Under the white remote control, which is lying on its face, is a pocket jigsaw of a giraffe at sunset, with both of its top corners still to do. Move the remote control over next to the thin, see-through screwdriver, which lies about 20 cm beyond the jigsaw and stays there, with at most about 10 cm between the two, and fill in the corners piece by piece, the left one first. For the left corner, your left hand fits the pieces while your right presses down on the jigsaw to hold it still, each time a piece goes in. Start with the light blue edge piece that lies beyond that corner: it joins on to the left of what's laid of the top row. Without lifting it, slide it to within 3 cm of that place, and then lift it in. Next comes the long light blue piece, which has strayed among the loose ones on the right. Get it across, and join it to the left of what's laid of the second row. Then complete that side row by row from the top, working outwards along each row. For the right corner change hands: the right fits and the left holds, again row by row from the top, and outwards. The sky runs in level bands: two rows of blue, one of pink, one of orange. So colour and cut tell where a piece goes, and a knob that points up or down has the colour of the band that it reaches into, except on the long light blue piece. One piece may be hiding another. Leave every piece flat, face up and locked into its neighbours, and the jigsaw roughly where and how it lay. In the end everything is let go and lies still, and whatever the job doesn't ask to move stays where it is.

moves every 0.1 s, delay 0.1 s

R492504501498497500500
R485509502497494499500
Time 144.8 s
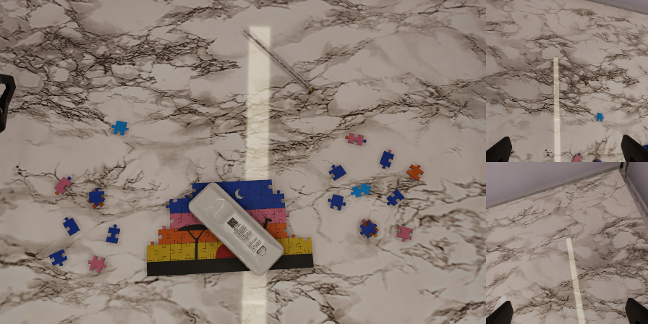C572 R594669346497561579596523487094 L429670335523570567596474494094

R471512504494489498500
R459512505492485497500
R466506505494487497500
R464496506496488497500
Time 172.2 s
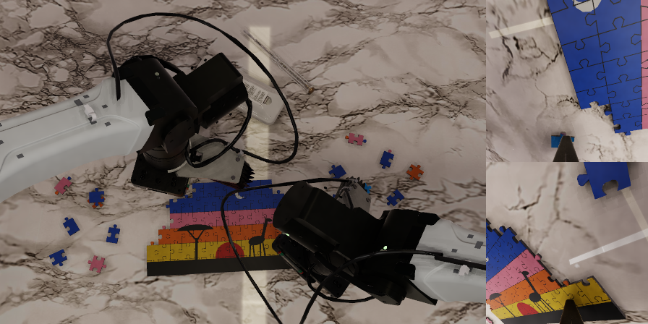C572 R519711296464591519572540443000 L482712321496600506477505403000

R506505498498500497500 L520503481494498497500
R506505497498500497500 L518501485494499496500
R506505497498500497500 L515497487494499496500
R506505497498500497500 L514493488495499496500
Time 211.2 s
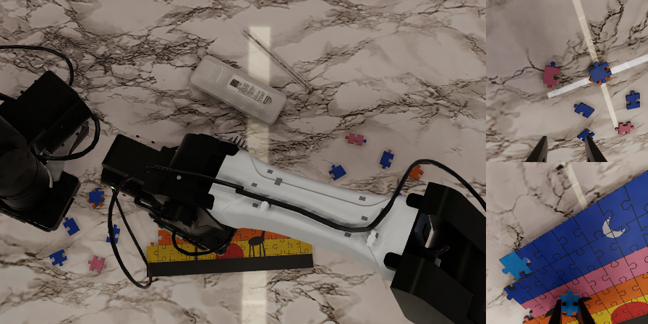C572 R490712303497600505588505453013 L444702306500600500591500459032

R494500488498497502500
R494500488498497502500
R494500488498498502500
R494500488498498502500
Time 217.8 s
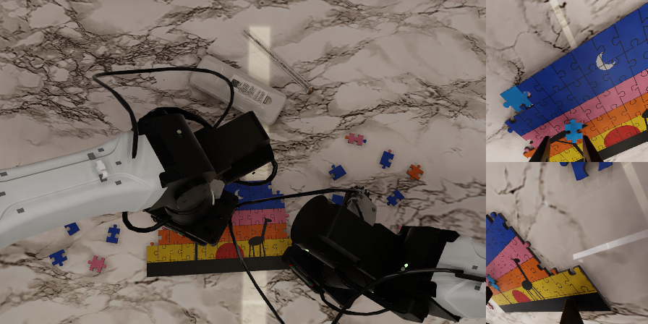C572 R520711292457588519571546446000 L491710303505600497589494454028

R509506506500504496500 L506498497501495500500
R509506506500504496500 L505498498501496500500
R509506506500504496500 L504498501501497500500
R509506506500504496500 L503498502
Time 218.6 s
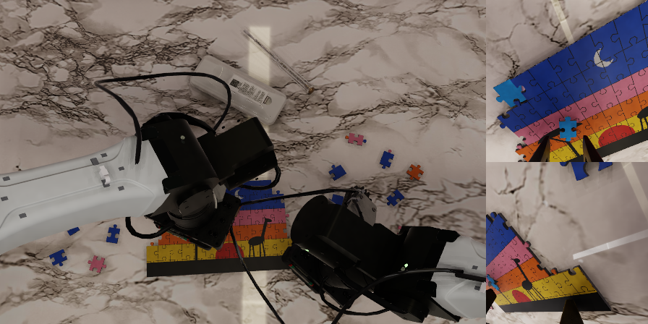C572 R520711292457588519571546446000 L491710302504600496591495458028

R509506506500504496500 L504497503
R509507506500504496500 L504497502
R509506506500504496500 L503497502
R509506506500504496500 L501499501
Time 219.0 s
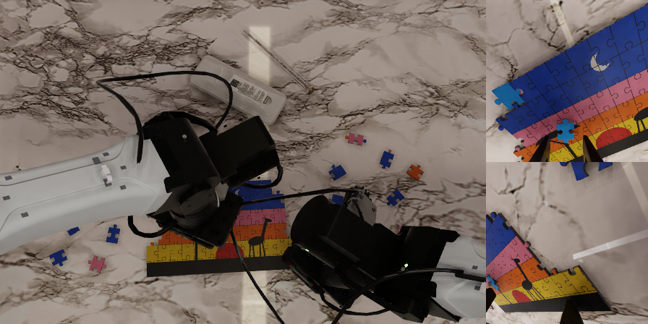C572 R520711292457588519571546446000 L492710302505600497591494458028

R509506506500504496500
R509506506500504496500
R509506506500504496500
R509506506500504496500 L498502501
R509506506500504496500 L497505502
R509506506500504496500 L497507502
R509506506500504496500 L497509502
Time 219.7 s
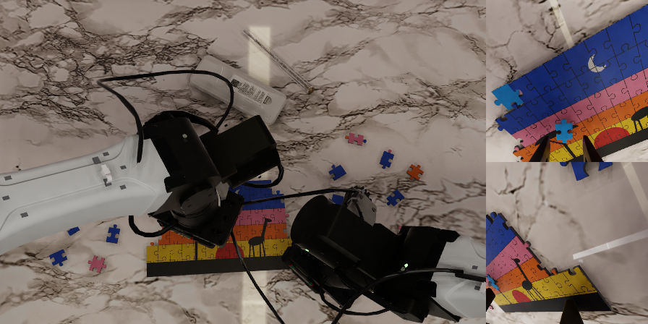C572 R520711292457588519571546446000 L493709303506600497590493458028

R509506506500504496500 L496510501
R509506506500504496500 L494510500
R509507506500504496500 L493509500
R509506506500504496500 L493508499
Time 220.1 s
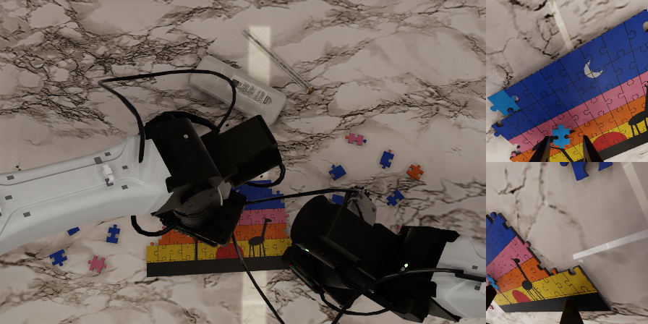C572 R520711292457588519571546446000 L494710303507600498590493458028

R509506506500504496500 L492508499
R509506506500504496500 L492509499499500503500
R509506506500504496500 L492508499499500503500
R509506506500504496500 L493506499
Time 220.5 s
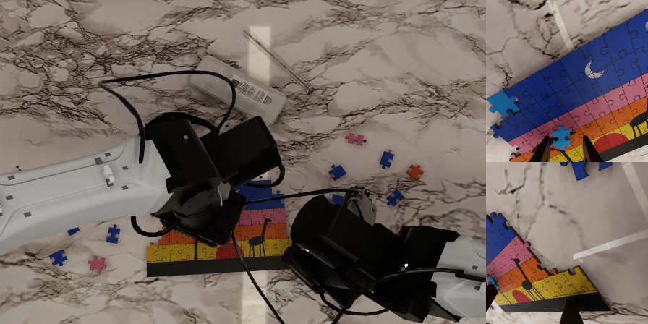C572 R520711292457588519571546446000 L493711303506600497590493458028

R509506506500504496500 L495503500
R509506506500504496500 L497502500
R509506506500504496500 L497502500
R509506506500504496500 L497502499
R509506506500504496500 L497502499
R509506506500504496500 L497502499
R509506506500504496500 L497502499
R509506506500504496500 L497502499
R509506506500504496500 L497502499
R509506506500504496500 L498502499
R509506506500504496500 L497502499
R509507506500504496500 L498500500500500501495
R509507506500504496500 L499499500500500501495
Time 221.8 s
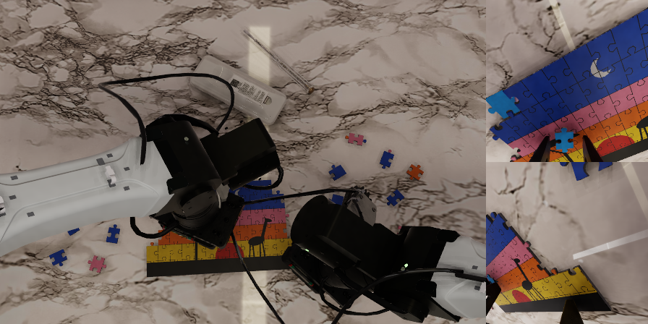C572 R520711292457588519571546446000 L493712303505600497590494458026

R509506506500504496500 L500499500499500501495
R509506506500504496500 L502499499499500500495
R509506506500504496500 L503496500499500499495
R509506506500504496500 L504494499499500499495
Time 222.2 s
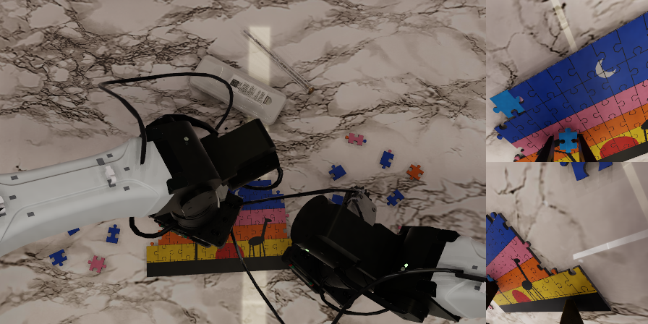C572 R520711292457588519571546446000 L492712303504600498591495458019

R509506506500504496500 L504493500499500499495
R509506506500504496500 L504494500499500499495
R509506506500504496500 L504494500499500499495
R509506506500504496500 L504494500499500499495
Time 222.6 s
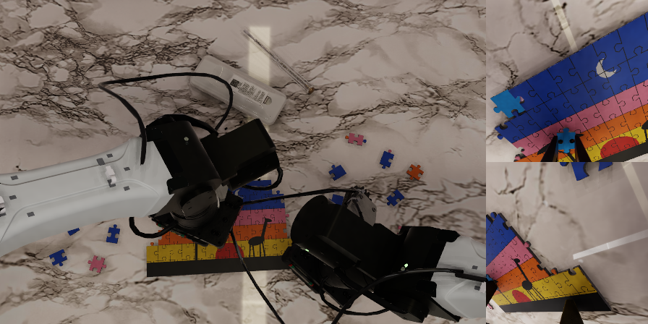C572 R520711292457588519571546446000 L492712303504600498591495458013

R509506506500504496500 L504483499499500499495
R509506506500504496500 L504472500499500499495
R509506506500504496500 L499465502499496498508
R509506506500504496500 L495461505500492497500
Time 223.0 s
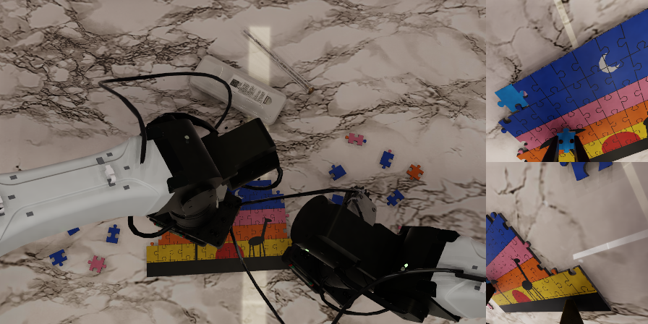C572 R520711292457588519571546446000 L492710303502600497591497458013

R509506506500504496500 L483467506500486497500
R509506506500504496500 L474469510501480495500
R509506506500504496500 L471474514502476495500
R509506506500504496500 L472480515501474496500
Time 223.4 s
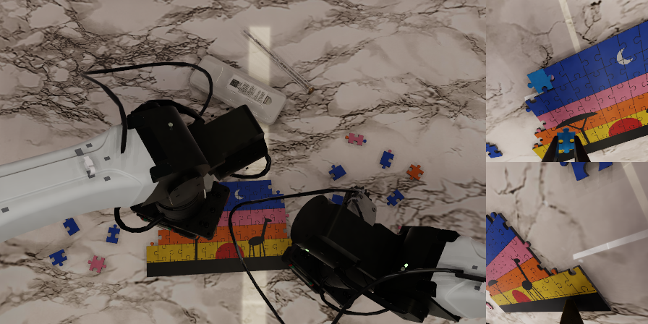C572 R520711292457588519571546446000 L484705304501600496595498469013

R509506506500504496500 L486491517502475495500
R509506506500504496500 L494499515503477495500
R509506506500504496500 L499502513503480495500
R509506506500504496500 L503497511504486494500
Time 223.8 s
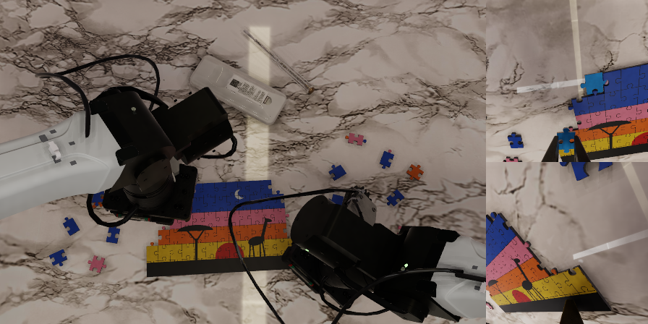C572 R520711292457588519571546446000 L478707307501600496599499489013

R509506506500504496500 L506496511504488494500
R509506506500504496500 L505497510504489495500
R509506506500504496500 L505498509503489496500
R509507506500504496500 L504499509503489496500
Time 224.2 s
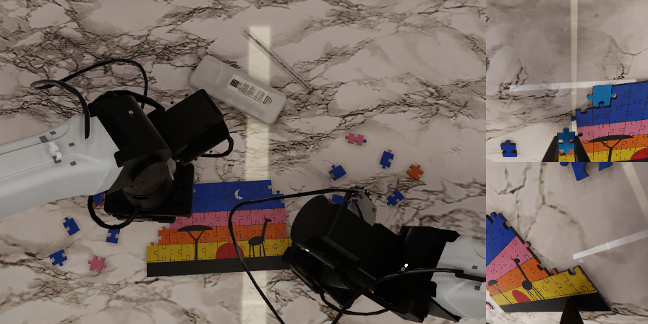C572 R520711292457588519570546446000 L479709308503600498600497497013

R509506506500504496500 L504498508503491496500
R509506506500504496500 L502501508502493497500
R509506506500504496500 L502501508502495497500
R509506506500504496500 L502500508502496497500
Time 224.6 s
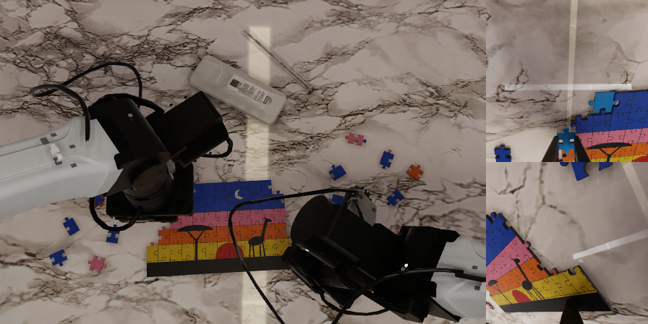C572 R520711292457588519570546446000 L479710308504600498600496501013

R509506506500504496500 L502499507502496498500
R509506506500504496500 L502498506502496498500
R509506506500504496500 L502497506501497498500
R509506506500504496500 L502498506501497498500
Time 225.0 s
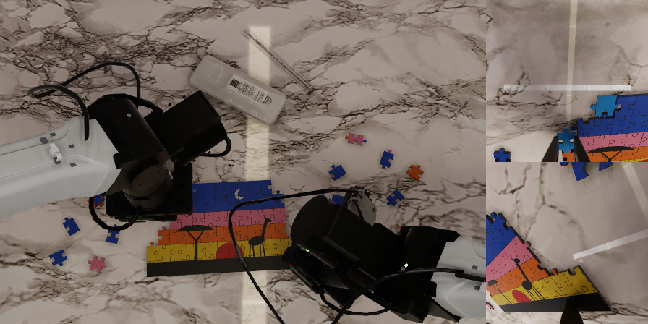C572 R520711292457588519570546446000 L479711308504600499600496502013

R509506506500504496500 L502497505501497498500
R509506506500504496500 L502498505501497498500
R509507506500504496500 L502498503
R509506506500504496500 L502498502
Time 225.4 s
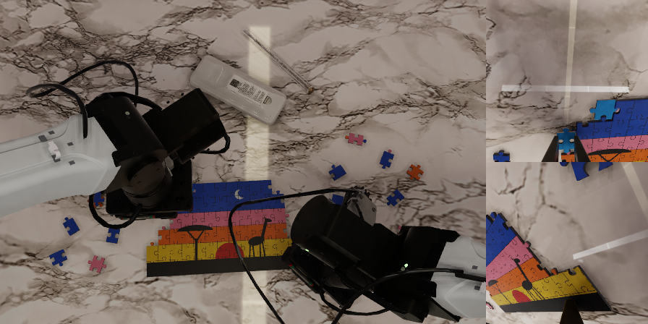C572 R520711292457588519570546446000 L479711310505600499600495504013

R509506506500504496500 L501498501
R509506506500504496500 L501498500
R509506506500504496500 L500498500
R509506506500504496500
R509506506500504496500 L500498500
R509506506500504496500
R509506506500504496500
R509506506500504496500
R509506506500504496500
R509506506500504496500
R509506506500504496500 L500500500
R509506506500504496500 L500502501
R509506506500504496500 L500504501
R509506506500504496500 L500504501
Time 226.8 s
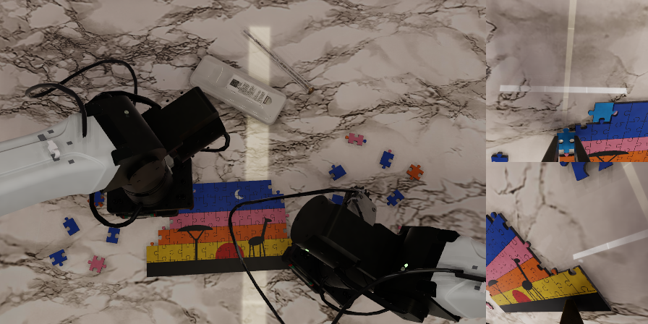C572 R520711292457588519570546446000 L479711310506600500600494505013

R509506506500504496500 L499505500
R509506506500504496500 L500505499
R509506506500504496500 L499505499
R509506506500504496500 L499505499
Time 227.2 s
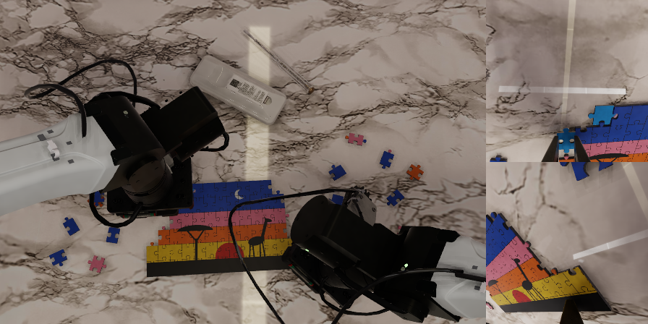C572 R520711292457588519570546446000 L479711310506600500600494505013

R509506506500504496500 L499504499
R509506506500504496500 L499504499
R509506506500504496500 L500503499
R509506506500504496500 L499503499
R509506506500504496500 L499503499
R509506506500504496500 L499503499
R509506506500504496500 L500503499
R509506506500504496500 L500502499
R509506506500504496500 L500502499
R509506506500504496500 L500502499
R509506506500504496500 L500502499
R509507506500504496500 L500502499
R509506506500504496500 L500502499
R509506506500504496500 L500502499
R509506506500504496500
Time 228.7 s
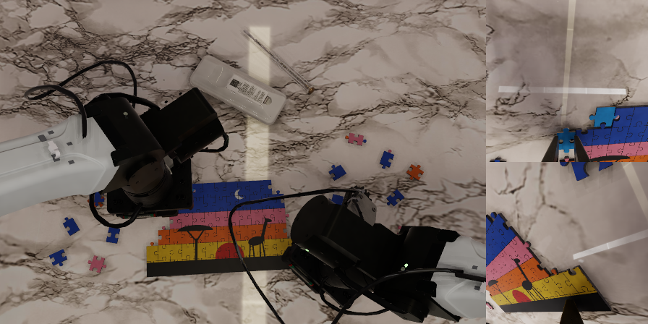C572 R520711292457588519570546446000 L479712310506600500600494505013

R509506506500504496500
R509506506500504496500
R509506506500504496500 L500498500500500501514
R509507506500504496500 L500495500500500501509
R509507506500504496500 L500495500500500500506
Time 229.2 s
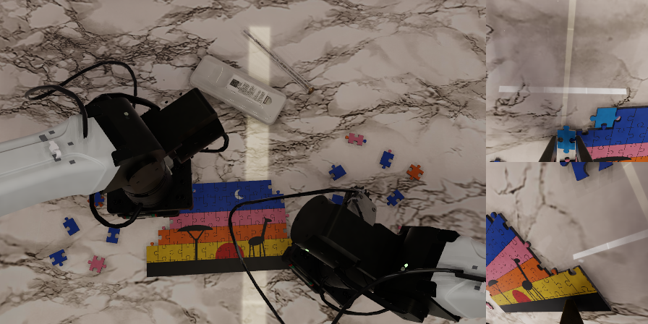C572 R520711292457588519570546446000 L479712310505600500600495505025

R509506506500504496500 L502494501
R509506506500504496500 L501483501
R509506506500504496500 L501472501
R509506506500504496500 L501463501
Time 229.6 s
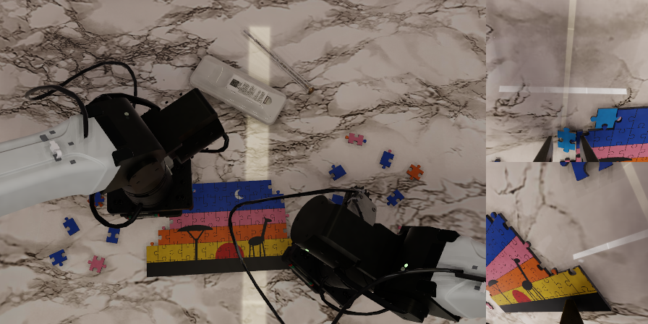C572 R520711292457588519570546446000 L478712310505600499600495505023

R509506506500504496500 L502456502
R509506506500504496500 L502458502502500498500
R509506506500504496500 L500462501502500498500
R509506506500504496500 L501472501502500497500
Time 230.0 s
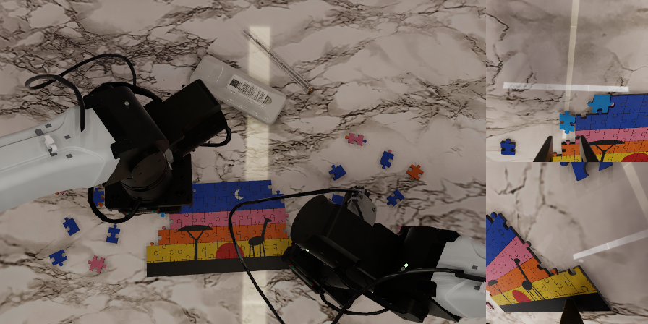C572 R520711292457588519570546446000 L478706310503600498600497505023

R509506506500504496500 L503480502503500497500
R509506506500504496500 L504484504503500496500
R509506506500504496500 L505487504503500496500
R509506506500504496500 L505490504503500496500
R509506506500504496500 L505493504503500496500
R509506506500504496500 L505493504503499496500
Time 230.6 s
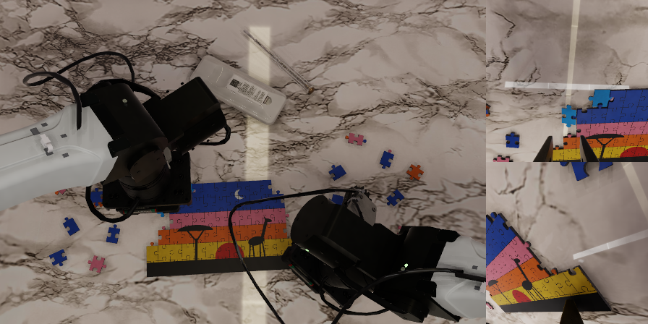C572 R520711292457588519570546446000 L478706310503600498600497505023

R509506506500504496500 L503493503502499497500
R509506506500504496500 L502492502502499498500
R509506506500504496500 L502492502
R509507506500504496500 L502492502
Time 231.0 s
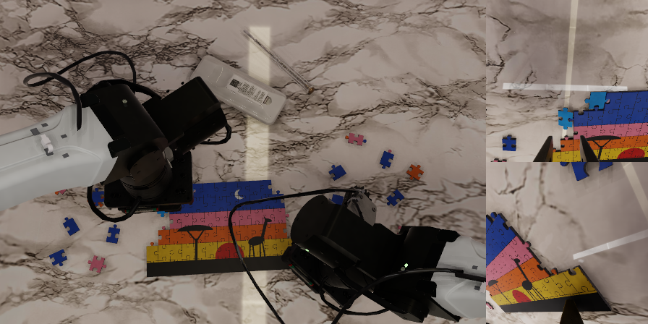C572 R520711292457588519570546446000 L479706310504600499600496505023

R509506506500504496500 L502492502
R509506506500504496500 L502492502
R509506506500504496500 L502492502
R509506506500504496500 L502492502
R509506506500504496500 L502493502
R509506506500504496500 L501493501
R509506506500504496500 L501496501
R509506506500504496500
R509506506500504496500
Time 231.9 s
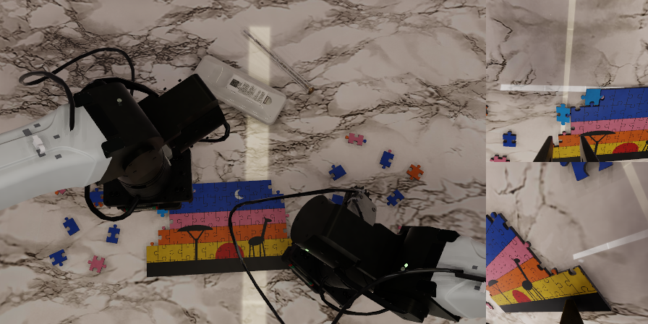C572 R520711292457588519570546446000 L479704310506600500600494505023

R509506506500504496500
R509506506500504496500
R509506506500504496500 L499493499500501501495
R509507506500504496500 L497485498500501501495
R509506506500504496500 L498492498500501502495
R509506506500504496500 L500499499500501503495
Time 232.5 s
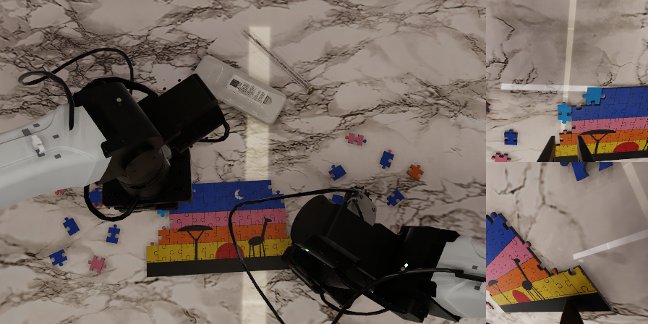C572 R520711292457588519570546446000 L479703310505600500600495505018

R509506506500504496500 L501506499500501503495
R509506506500504496500 L501510500500500503495
R509506506500504496500 L501513500500500504495
R509506506500504496500 L502516500499500504495
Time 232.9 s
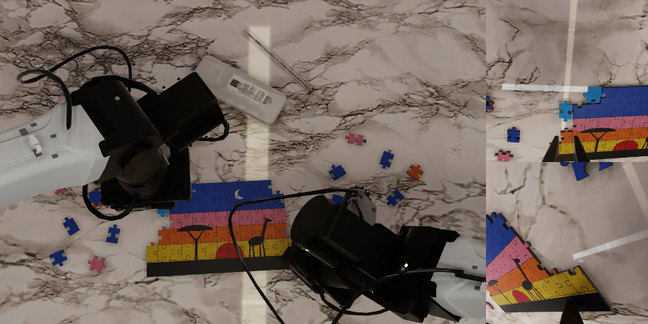C572 R520711292457588519570546446000 L478703311505600501600495506010

R509506506500504496500 L502519499499501504495
R509506506500504496500 L503518498499501504495
R509506506500504496500 L503517499499501504500
R509506506500504496500 L503518498499501504500
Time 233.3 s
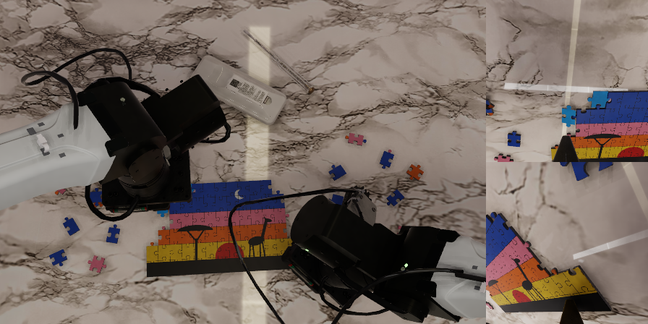C572 R520711292457588519570546446000 L478705310502600500600498506000

R509506506500504496500 L502517498499501504500
R509506506500504496500 L503514499500502503500
R509506506500504496500 L502511498
R509506506500504496500 L502510498
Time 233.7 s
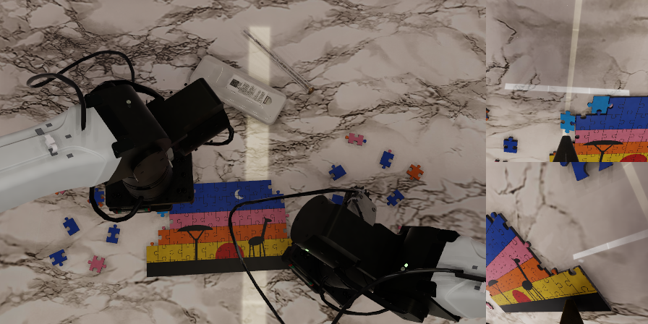C572 R520711292457588519570546446000 L478706311502600500600498506000

R509506506500504496500 L502510498499502502500
R509506506500504496500 L501510497499501503500
R509506506500504496500 L501510497499501502500
R509506506500504496500 L501507498
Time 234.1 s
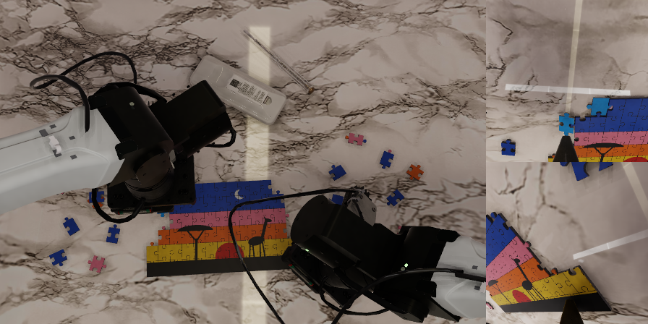C572 R520711292457588519570546446000 L479708310500600500600500506000

R509506506500504496500 L501502500
R509506506500504496500
R509506506500504496500
R509506506500504496500
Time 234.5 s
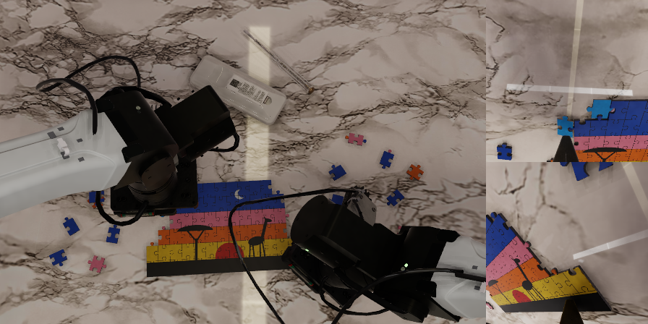C572 R520711292457588519570546446000 L479709310500600500600500505000

R509506506500504496500
R509506506500504496500
R509506506500504496500 L498502501
R509506506500504496500 L497504501
R509506506500504496500 L497506501
R509506506500504496500 L497508501
R509506506500504496500 L496510500
R509507506500504496500 L494511498
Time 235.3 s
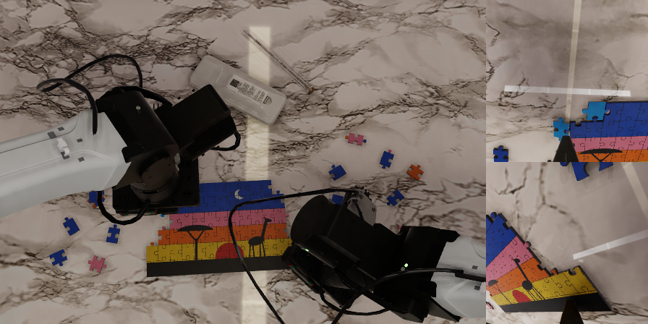C572 R520711292457588519570546446000 L480709311502600501600498505000

R509506506500504496500 L493510498
R509506506500504496500 L493509497
R509506506500504496500 L494507498
R509506506500504496500 L494507497
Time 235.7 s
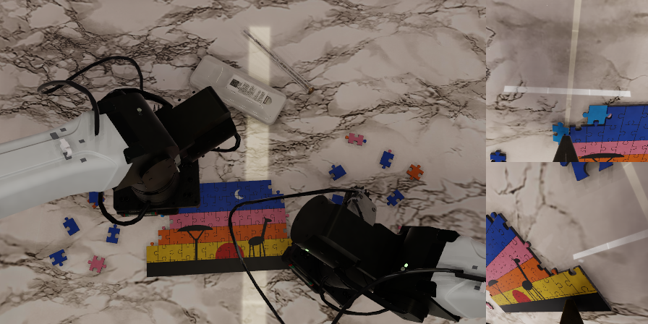C572 R520711292457588519570546446000 L480710311502600501600498505000

R509506506500504496500 L493507497498500503500
R509506506500504496500 L493507497498500503500
R509506506500504496500 L494506498
R509506506500504496500 L495503498
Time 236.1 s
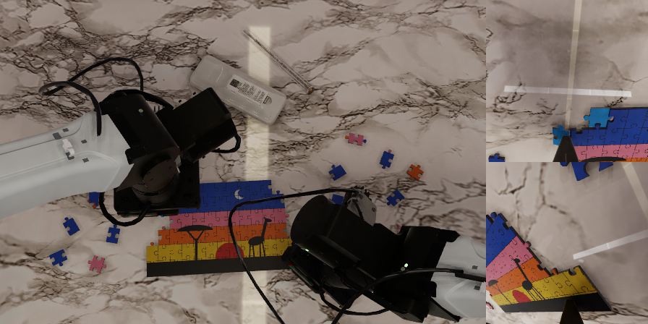C572 R520711292457588519570546446000 L480711311501600501600499505000

R509506506500504496500 L496502497
R509506506500504496500 L496502497
R509506506500504496500 L496502497
R509506506500504496500 L496502498
R509506506500504496500 L496502498
R509506506500504496500 L497501498
R509506506500504496500 L497501498
R509506506500504496500 L497501498
R509506506500504496500 L497501498
R509506506500504496500 L497501498
R509506506500504496500 L497501498
R509506506500504496500 L497501498
R509506506500504496500 L497501498
R509506506500504496500 L497501498
R509506506500504496500 L498501499
R509506506500504496500 L499501500
R509506506500504496500
R509506506500504496500
R509506506500504496500 L501501498
R509506506500504496500 L502501496
R509506506500504496500 L503501495
R509506506500504496500 L502501496
R509506506500504496500 L502501496
R509506506500504496500 L502501496
R509506506500504496500 L502501496
R509507506500504496500 L502501497
R509506506500504496500 L502501496
R509506506500504496500 L502501497
